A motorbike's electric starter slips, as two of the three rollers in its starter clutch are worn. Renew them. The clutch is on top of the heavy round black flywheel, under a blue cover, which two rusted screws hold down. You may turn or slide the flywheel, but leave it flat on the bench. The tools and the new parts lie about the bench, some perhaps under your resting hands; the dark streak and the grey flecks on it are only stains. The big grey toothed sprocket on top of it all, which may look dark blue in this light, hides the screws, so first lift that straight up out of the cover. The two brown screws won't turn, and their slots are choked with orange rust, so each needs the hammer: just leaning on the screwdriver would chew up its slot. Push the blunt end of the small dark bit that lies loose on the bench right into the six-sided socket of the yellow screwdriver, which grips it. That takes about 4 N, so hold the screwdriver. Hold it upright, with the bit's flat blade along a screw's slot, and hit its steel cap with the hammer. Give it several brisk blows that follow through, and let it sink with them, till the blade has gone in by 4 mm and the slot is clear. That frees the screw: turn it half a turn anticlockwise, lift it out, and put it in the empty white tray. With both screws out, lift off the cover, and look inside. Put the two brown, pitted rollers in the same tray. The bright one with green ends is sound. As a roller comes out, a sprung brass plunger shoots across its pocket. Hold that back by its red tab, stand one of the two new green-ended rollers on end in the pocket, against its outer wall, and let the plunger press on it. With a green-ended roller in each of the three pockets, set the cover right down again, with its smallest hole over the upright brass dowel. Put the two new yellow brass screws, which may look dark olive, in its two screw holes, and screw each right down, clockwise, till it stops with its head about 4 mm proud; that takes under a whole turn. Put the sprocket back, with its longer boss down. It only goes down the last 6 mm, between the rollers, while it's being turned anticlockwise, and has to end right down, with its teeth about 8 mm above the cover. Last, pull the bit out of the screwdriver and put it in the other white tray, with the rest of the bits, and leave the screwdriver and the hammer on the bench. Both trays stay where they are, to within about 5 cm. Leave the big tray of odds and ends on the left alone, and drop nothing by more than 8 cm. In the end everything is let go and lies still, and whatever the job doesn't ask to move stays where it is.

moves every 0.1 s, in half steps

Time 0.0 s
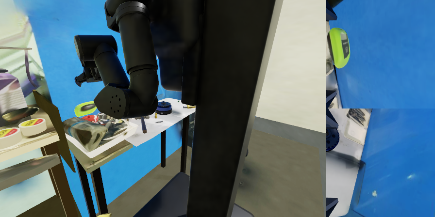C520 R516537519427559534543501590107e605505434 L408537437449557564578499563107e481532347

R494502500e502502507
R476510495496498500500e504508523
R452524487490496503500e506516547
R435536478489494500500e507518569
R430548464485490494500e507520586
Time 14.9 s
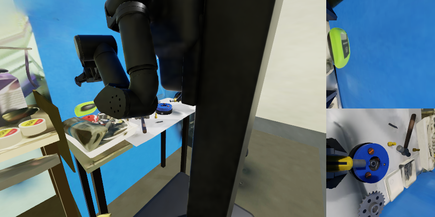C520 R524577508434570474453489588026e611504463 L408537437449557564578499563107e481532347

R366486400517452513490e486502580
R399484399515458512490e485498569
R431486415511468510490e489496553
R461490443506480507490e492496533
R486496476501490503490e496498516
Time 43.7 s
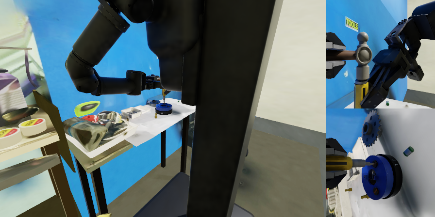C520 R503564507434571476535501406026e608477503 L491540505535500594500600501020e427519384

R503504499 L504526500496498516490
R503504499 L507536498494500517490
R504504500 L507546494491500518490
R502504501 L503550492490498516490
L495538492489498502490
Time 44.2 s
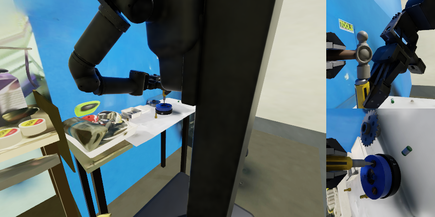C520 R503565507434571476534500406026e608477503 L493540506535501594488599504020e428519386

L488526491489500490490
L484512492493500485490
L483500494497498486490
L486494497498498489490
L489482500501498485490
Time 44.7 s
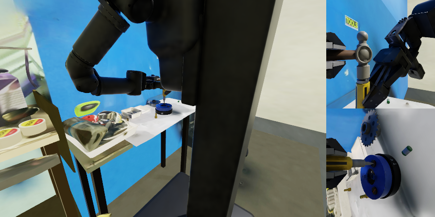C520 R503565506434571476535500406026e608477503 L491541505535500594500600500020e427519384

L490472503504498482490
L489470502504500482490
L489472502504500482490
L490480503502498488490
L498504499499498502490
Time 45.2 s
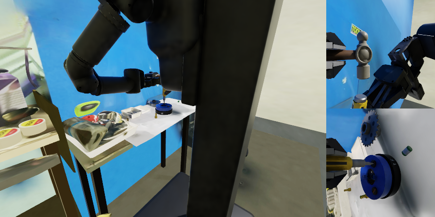C520 R503565507434571476535500406026e608477503 L489535506534493594512599503020e427519383

L503522497497500514490
L505532498496500518490
L504530500498498518490
L504520500498498512490
L504520500496500511490
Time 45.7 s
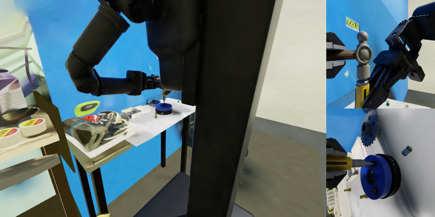C520 R503565507434571476534500406026e608477503 L491541505535500594499600500020e427519384

R500500500 L504526500496500516490
L506530500498500518490
R501500498 L505542498493498519490
L502546494490498516490
L495534492489500500490
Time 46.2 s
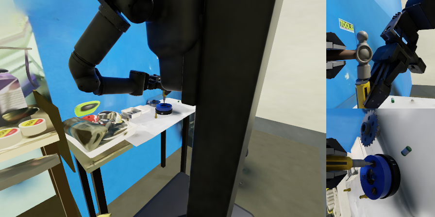C520 R503565507434572476534500406026e608477503 L493541506535501594488599503020e428519386

L488522491491500490490
L486512493492500486490
L485500494495498483490
L486494497499498487490
L489482500502498488490
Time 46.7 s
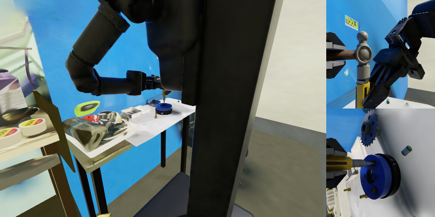C520 R503565506434571476535500406026e608477503 L491541505535500594500600500020e427519384

R500500500 L490472503504498484490
L489470502505500481490
L489470502505500481490
L489480502502498488490
R500502500 L496504500499498504490
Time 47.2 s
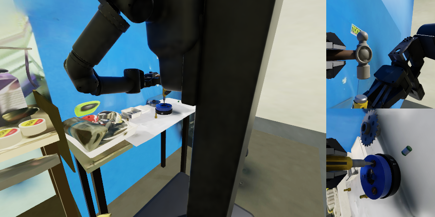C520 R503565506434571476535500406026e608477503 L489535506534493594512599503020e427519383

L503522497497500514490
L507530498496500518490
L506530500496498518490
L504520500498498512490
L504522500498500512490
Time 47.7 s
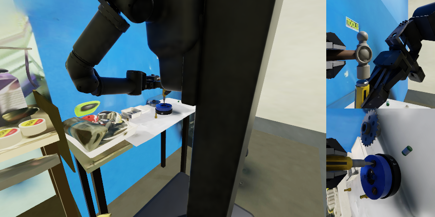C520 R503565506434571476534500406026e608477503 L491541505535500594499600500020e427519384

L504526500496500516490
L504530500496500518490
L505540498493498519490
L502546494490498516490
L495534492491500501490
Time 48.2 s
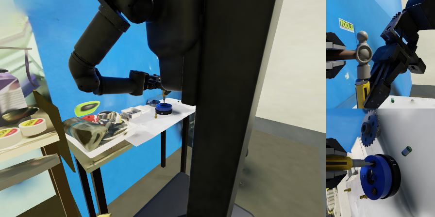C520 R503565507434571476534500406026e608477503 L493541506535501594488599503020e428519386

L488522491491500490490
L486512493492500486490
L485500494497498484490
L486494497499498487490
L489482500500498487490
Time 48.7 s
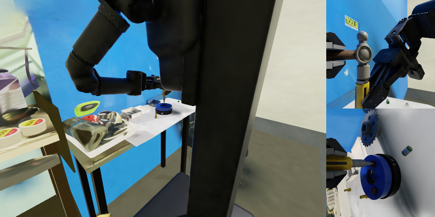C520 R503565506434571476535500406026e608477503 L491541505535500594500600500020e427519384

L489470502504498484490
R502502501 L489470502505500481490
L489472502505500481490
L489482502502498488490
L496506500499498504490
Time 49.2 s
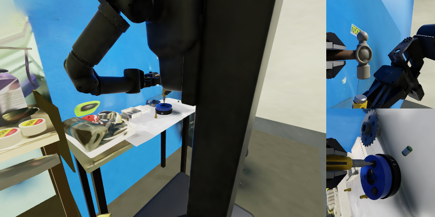C520 R503565507434571476535500406026e608477503 L489535506534493594512599503020e427519383

L503522499497500514490
L507530498496500518490
L506530500495498519490
L504520500498498512490
L504520500498500512490
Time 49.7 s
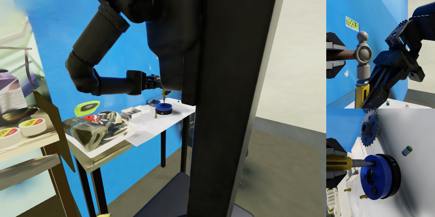C520 R503565507434571476535500406026e608477503 L491540505535500594500600500020e427519384

L504526500496500516490
L505528498496500518490
L506540496493498519490
L502546494491498514490
L496534492491500501490
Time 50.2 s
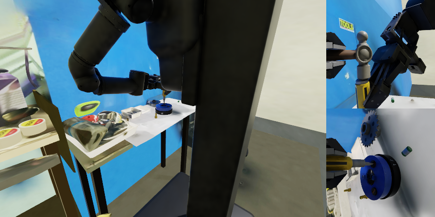C520 R503565507434571476534500406026e608477503 L493541506535501594488599503020e428519386

L490522492491500490490
L486512493493500485490
L485500494497498484490
L486494497500498489490
L489482500501498485490
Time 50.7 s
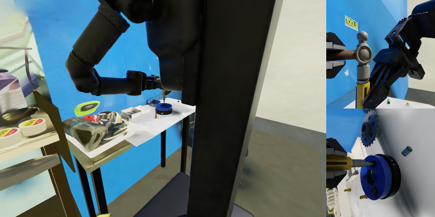C520 R503565507434571476534500406026e608477503 L491541505535500594500600500020e427519384

L490472503502500482490
L489468502504500482490
L486470503504498482490
L491480501502498488490
R503504499 L498504499499500502490
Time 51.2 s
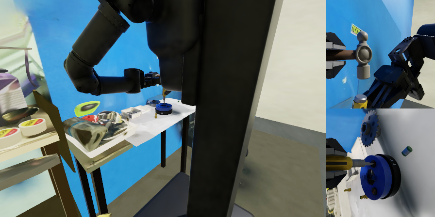C520 R503565507434571476534500406026e608477503 L490535506534493594512599503020e427519383

R503504499 L503522497497500514490
R503504499 L505532498495498519490
R503504499 L506530500498498518490
R504504500 L504520500498500512490
R504504500 L503522499496500511490
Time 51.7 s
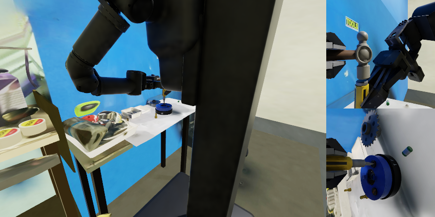C520 R503565507434571476535501406026e608477503 L491541505535501594498600500020e427519384

R504504500 L504524500496500516490
R504504500 L506530500498500518490
R504504500 L505540498493498519490
R504504500 L502546494490498516490
R504504500 L495534492489500500490
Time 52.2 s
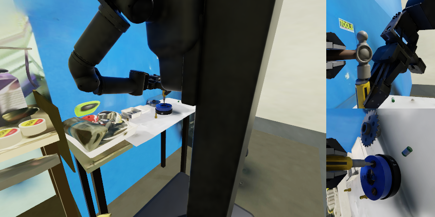C520 R503565507434571476535501406026e608477503 L493541506535501594487599503020e428519386

R503502499 L490522492491500488490
R503502499 L488510491495500485490
R504504500 L485498494497498486490
R504504501 L486494497498498489490
R504504501 L489484500500498487490
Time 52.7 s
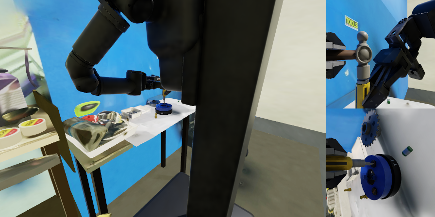C520 R503565507434571476535501406026e608477503 L491541505535501594498600500020e427519384

R504504500 L493478502503500486490
R504504500 L490476503505500487490
R504504501 L489480502502498488490
R504504501 L491484501502498488490
R504504500 L494484500502500488490
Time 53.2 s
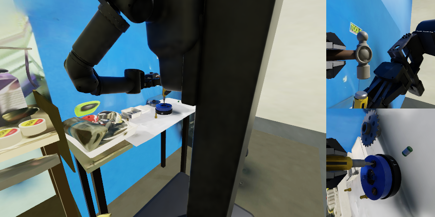C520 R503565507434571476535501406026e608477503 L490536506535494594510600503020e427519383

R504504500 L493488502501500492490
R504504501 L491488501502498494490
R504504500 L494488500503498492490
R504504500 L496488499501500492490
R504504501 L496490499500500494490
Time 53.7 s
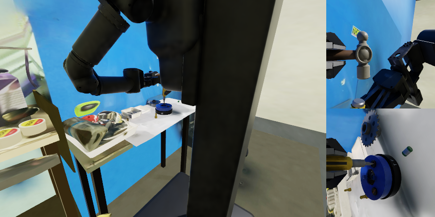C520 R503565507434571476535501406026e608477503 L489533506534491594517599504020e427519382

R504504500 L494490500502498494490
R504504500 L494490500503498492490
R504504500 L496490499501500492490
R504504501 L496490500500500494490
R504504501 L494490500502500494490
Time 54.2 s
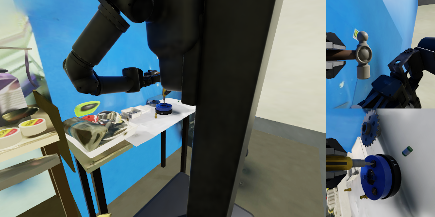C520 R503565507434571476535501406026e608477503 L489530506534488593522597505020e427519382

R504504500 L496488499503500492490
R504504500 L494490500500498494490
R504504500 L494492500500498494490
R504504500 L496494500
R504504501
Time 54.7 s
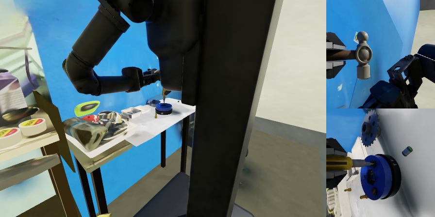C520 R503565507434571476535501406026e608477503 L488528506532485593527596506020e427519381

R504504501
R504504500
R504504500
R504504500
R504504500
R504504500
R504504500
R503478499
R501452498
R494458500
R494482500
R498496499
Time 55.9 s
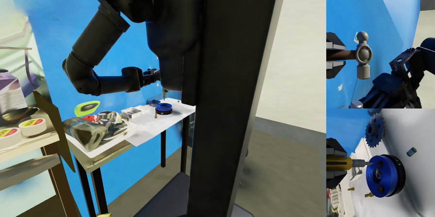C520 R503560507435572476534500406026e610477500 L488528506532485593527596506020e427519381

R498496499
hold
hold
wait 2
R505502481502488501490e499496502
R519514441502464501490e497488509
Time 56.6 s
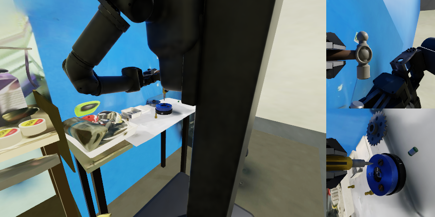C520 R504559504436571472542502409026e610476500 L488528506532485593527596506020e427519381

R538524408501446498490e491480518
R543526418498456495490e492484516
R525514460498480495490e495492509
R507506492
hold
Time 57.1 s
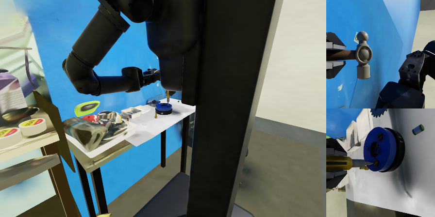C520 R509563492446572457562500421026e609474503 L488528506532485593527596506020e427519381

hold
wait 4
R502504501
R504506501
R502504501
R500502500
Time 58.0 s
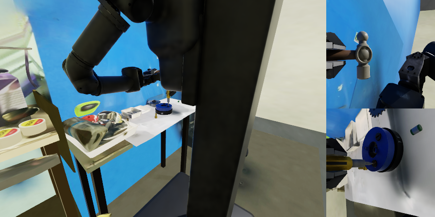C520 R510564492446573457562500422026e608474503 L488528506532485593527596506020e427519381

R500502500
R500506500
R500506500
R502506501
R504504501
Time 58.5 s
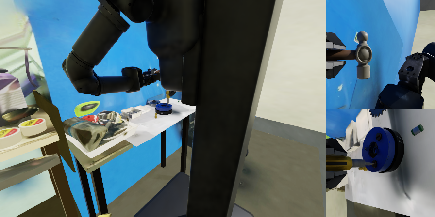C520 R509564492446572457562501422026e608473504 L488528506532485593527596506020e427519381

R504504501
R504504501
R504504501
R504504501
R504504501
R504504501
R504504501 L514506467501500503490e502504477
R504504501 L540506408503496503490e508510433
R504504501 L553504391502496501490e511510423
R504504501 L536502437e507506458
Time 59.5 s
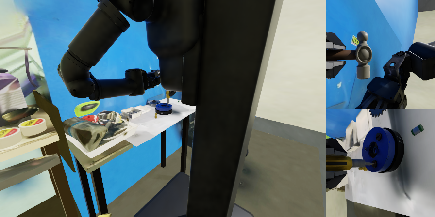C520 R509564492446572457562501422026e608473504 L493529492530484594525597509020e429521371

R504504501 L510500484
R504504501
R504504501
R504504501
R504504501
R504504501
R504504501
R504504501
R504504501 L504512501499500508490
R504504501 L506524502498500516490
R504504501 L508530503495502519490
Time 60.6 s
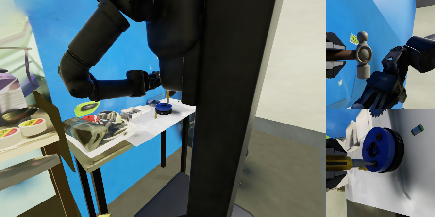C520 R509564492446572457562501422026e608473504 L495532490531487594518598507020e429521371

R504504501 L508530503495502519490
R504504501 L503516503498500512490
R504504501 L504518501498500512490
R504504501 L506524500496500516490
R504504501 L509532499496500518490
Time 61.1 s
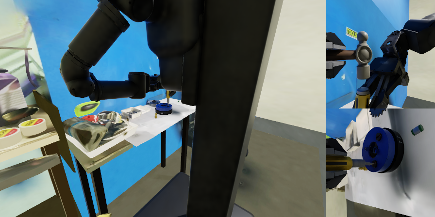C520 R509564492446572457562501422026e608473504 L496537491533494594504600505020e428521373

R504504501 L509530499496500518490
R504504501 L504520500498500512490
R504504501 L505520498498500512490
R504504501 L507526498496500516490
R504504501 L508536496493500519490
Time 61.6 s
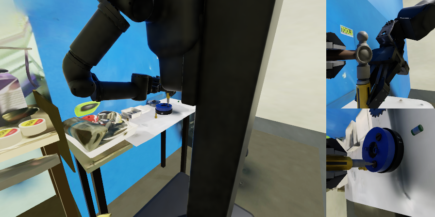C520 R509564492446572457562500422026e608473504 L498540491533497594491599506020e429521374

R504504501 L508548495489500519490
R504504501 L505554491488500515490
L496542492489500502490
L490528492489500490490
L488516491490500486490
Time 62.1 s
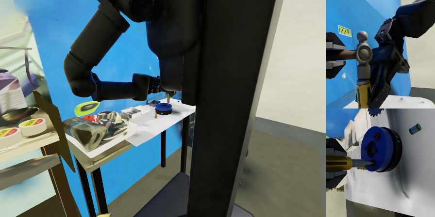C520 R510565492446572457562500422026e608474504 L499541492533498594489599506020e429521376

L488504493495500485490
L489498496498500489490
L489486500500500487490
L491474501502500484490
Re495492507 L490468503504500482490
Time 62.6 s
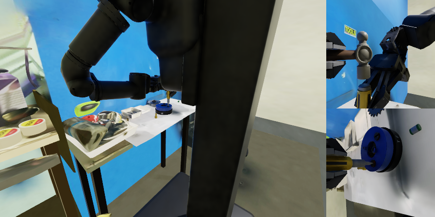C520 R510565492446572457562500422026e608473504 L496538491533494594504600505020e428521373

Re495492507 L491470501505500481490
L493480502503500486490
L501504498499500504490
L507520498496500516490
L510528497496500518490
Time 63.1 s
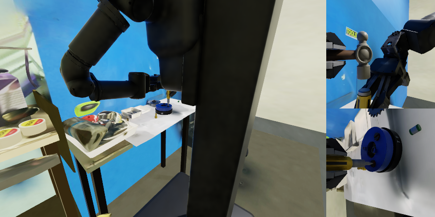C520 R510565492446572457562500422026e607473505 L496537491533493594505600505020e428521373

L510528497496500518490
L505522498496500511490
L505520498498500512490
L507526498496500516490
R500502500 L510532497494500517490
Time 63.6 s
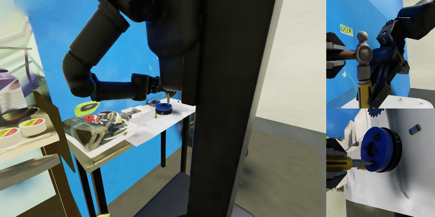C520 R510565492446572457562500422026e607473505 L498541491533498594492600505020e429521374

L508544495491500518490
L505550493490500516490
L496538492489500502490
L491526490488500491490
L488514491490500486490
